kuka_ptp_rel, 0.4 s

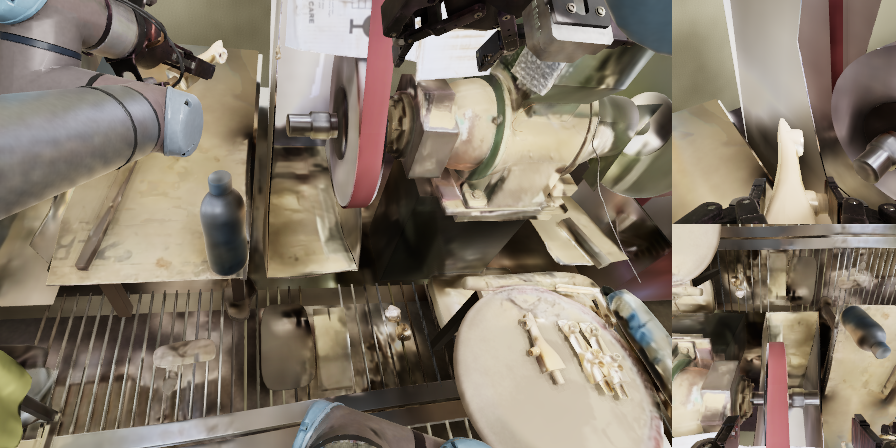R joints 67 -125 95 -86 -78 -21, 353 -174 534, 48 2 -87, -3 100 0, 88. L joints 74 -82 110 -168 -107 193, 653 107 326, 63 -47 -62, -59 -80 1, 50. Camera -6 5 722, 60 -20 -77, -12 -98 15

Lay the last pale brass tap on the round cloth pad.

L: PTP_REL {A1 -3.25, A2 -12.71, A3 11.61, A4 0.50, A5 -2.46, A6 2.01}
L: GRIP(9.8)
